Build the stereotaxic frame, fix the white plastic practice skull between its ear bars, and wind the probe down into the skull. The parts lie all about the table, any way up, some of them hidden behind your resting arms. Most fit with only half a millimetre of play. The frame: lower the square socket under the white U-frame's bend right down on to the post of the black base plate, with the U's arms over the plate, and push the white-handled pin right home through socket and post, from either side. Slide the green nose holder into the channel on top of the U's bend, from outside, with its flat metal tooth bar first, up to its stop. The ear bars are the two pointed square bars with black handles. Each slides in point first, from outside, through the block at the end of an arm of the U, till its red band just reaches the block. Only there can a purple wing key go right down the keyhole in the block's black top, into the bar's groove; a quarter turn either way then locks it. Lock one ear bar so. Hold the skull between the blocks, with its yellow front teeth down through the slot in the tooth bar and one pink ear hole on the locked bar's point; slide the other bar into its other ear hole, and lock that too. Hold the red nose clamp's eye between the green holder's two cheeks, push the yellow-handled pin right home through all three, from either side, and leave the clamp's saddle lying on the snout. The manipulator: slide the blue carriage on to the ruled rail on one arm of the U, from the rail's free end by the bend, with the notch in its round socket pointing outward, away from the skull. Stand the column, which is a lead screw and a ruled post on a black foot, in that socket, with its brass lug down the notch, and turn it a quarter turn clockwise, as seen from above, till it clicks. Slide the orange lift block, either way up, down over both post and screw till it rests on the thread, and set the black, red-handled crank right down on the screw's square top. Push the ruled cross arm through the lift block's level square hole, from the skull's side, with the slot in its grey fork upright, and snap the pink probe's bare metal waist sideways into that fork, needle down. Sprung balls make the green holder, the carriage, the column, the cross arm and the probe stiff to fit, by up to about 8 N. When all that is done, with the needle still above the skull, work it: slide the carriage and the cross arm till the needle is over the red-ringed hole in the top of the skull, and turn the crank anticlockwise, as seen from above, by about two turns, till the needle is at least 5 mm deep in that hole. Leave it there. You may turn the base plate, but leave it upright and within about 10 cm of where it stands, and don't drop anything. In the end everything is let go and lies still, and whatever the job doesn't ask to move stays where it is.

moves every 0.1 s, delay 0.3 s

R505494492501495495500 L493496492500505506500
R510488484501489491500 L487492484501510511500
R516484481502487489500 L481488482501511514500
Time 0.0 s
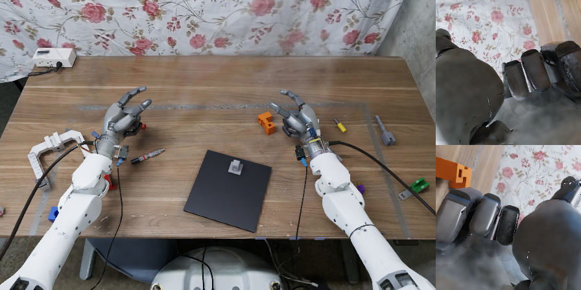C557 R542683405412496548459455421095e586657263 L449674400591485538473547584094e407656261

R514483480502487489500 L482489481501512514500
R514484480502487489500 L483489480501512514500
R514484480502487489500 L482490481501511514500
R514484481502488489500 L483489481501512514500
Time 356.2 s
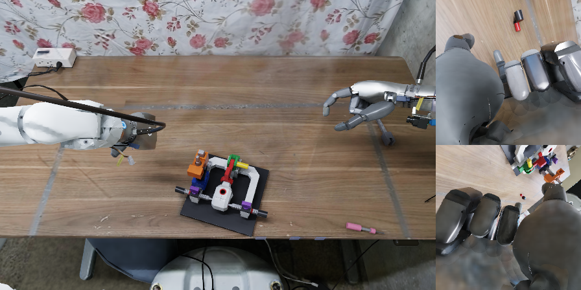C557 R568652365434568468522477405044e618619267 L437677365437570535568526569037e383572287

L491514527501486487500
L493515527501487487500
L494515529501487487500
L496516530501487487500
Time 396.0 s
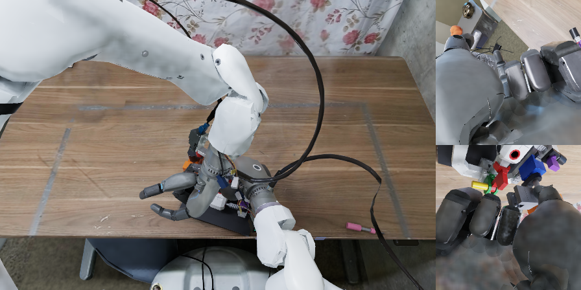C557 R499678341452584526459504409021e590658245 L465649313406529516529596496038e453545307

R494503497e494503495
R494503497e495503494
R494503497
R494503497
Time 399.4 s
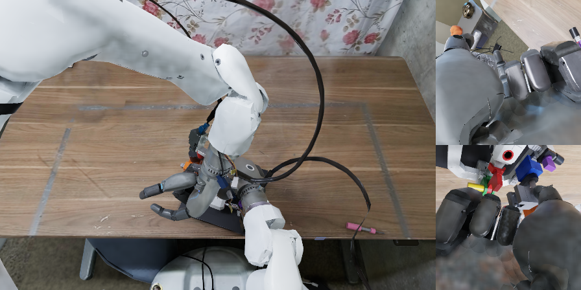C557 R495679341454585527454503411021e577664236 L465649313406529516529596496038e453545307

R500496502
R499497501
R498497501
R498497501
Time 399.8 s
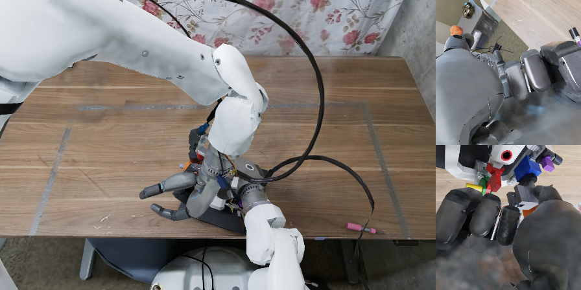C557 R495679341453585524458503409021e576664234 L465649313406529516529596496038e453545307

R499497501
R499498500
R499498500
R499498500
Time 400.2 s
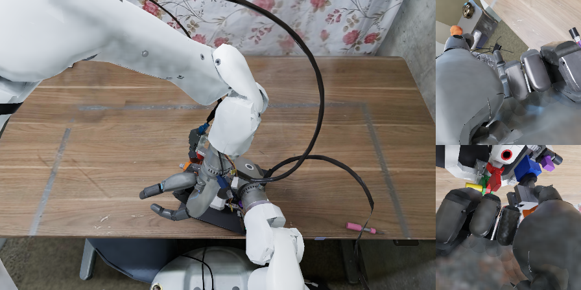C557 R495679342453585525458503409021e575664234 L465649313406529516529596496038e453545307

hold
R499499500501500500521
R499499500501500500521
R500499500500500500516
R501503499
R501502500
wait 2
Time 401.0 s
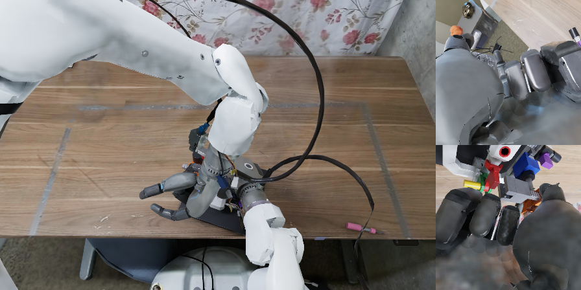C557 R495678342453584525458504409037e575664234 L465649313406529516529596496039e453545307

R503495499
R505488497
R510471495
R513459492
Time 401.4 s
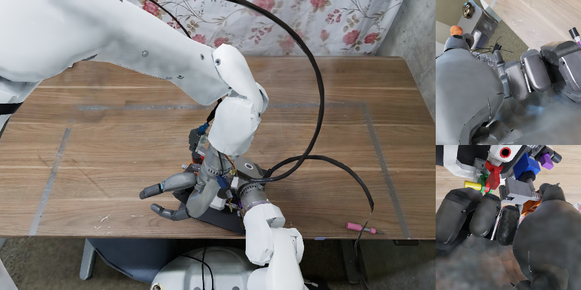C557 R495678341453585525458503409037e576664235 L465649313406529516529596496039e453545307

R507470496e495502503
R500489498e493502496
hold
hold
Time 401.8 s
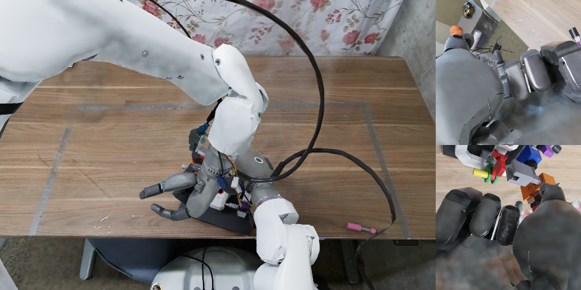C557 R499665340453584526458504410037e577664237 L465649313406529516529596496039e453545307

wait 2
R514506497498500495492
R527512493496499491492
R531514493496499490500
R532513494497499490500e521491490
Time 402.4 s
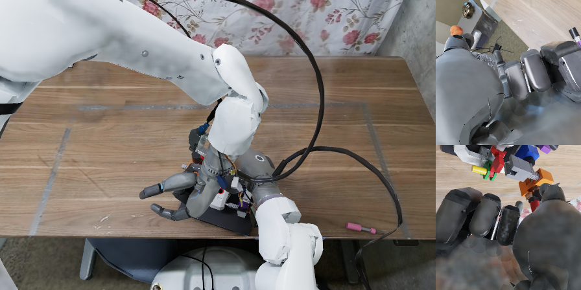C557 R501667339455586524458503409035e578663236 L465649313406529516529596496039e453545307

R533513493497498490500e522489489
R533514492496499490500
R534513493497499490500
R533514493497499490500
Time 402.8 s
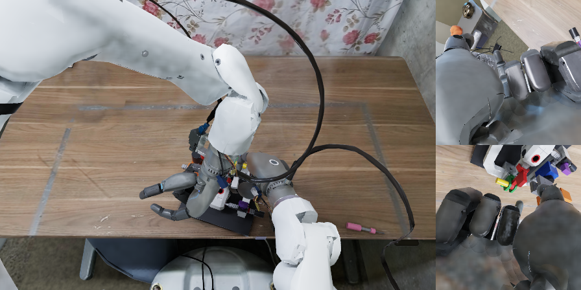C557 R513673336467593518461504408031e586660235 L465649313406529516529596496039e453545307

R533513493497499490500
R532513493496499490500
R533514493496499489500
R532514493497499490500
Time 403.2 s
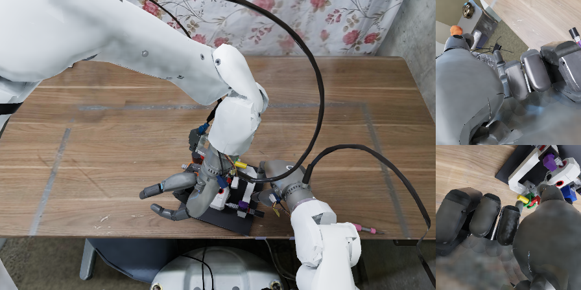C557 R526678333481597513463505407031e597653233 L465649313406529516529596496039e453545307

R532514492497499490500
R533514492496499489500
R532514493496498490500
R532515493496498490500
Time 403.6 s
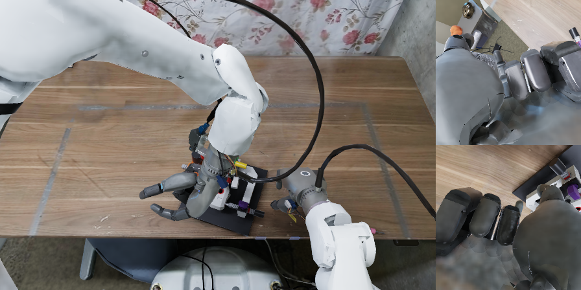C557 R539684330495600508466506406031e606645232 L465649313406529516529596496039e453545307

R534514493497499489500e515479495
R533514492497499490500
R533515492496499490500
R534515493496499489500
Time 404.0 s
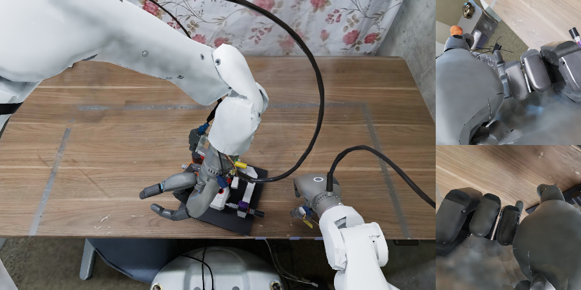C557 R552690327509600504469506405031e613636232 L465649313406529516529596496039e453545307

R533515492496499489500
R533516491496499490500
R533515492496499490500
R531514493497499490500
